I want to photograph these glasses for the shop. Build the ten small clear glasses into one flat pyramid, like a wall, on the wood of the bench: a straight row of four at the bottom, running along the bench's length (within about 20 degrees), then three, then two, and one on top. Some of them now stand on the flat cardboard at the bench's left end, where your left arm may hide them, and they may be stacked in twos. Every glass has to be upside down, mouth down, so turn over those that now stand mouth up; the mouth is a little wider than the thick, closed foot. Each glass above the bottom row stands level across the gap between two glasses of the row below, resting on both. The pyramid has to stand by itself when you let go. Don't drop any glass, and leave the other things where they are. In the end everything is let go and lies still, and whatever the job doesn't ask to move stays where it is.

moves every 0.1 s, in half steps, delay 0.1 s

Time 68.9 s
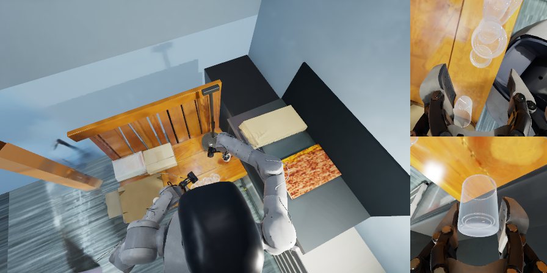C565 R537804352518598497517500599051e578712306 L476804301539585536567501425074e408741214

R470464473501508502490e499454511 L473502489498492501500
R477470475502506499490 L473504489498492501500
R466472461499510498490 L469506487498490501500
R452468451500512500490 L462508485497490503500
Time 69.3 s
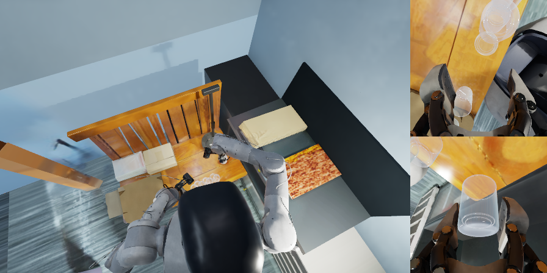C565 R530797345517598496526500597051e578705308 L469804299536586537571501430074e406738210

R464476465501508502490e486464509 L476506489498494501500
R464482465500506500490e480458511 L474506490498492501500
R466480461502510496490 L469508487497490503500
R453480448500512500490 L462508485497490503500
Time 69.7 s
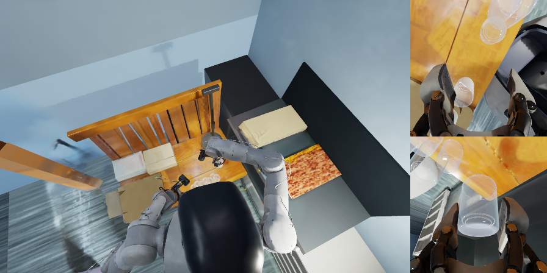C565 R522792337516599495534500594051e575700309 L463806296532587538575500434074e404736206

R467486463498508501490 L474506490498492501500
R464490462500506500490e474470506 L474508490500492503500
R456490453500512500490e464466506 L470510488500490503500
R451488450502510499490 L462512485497490503500
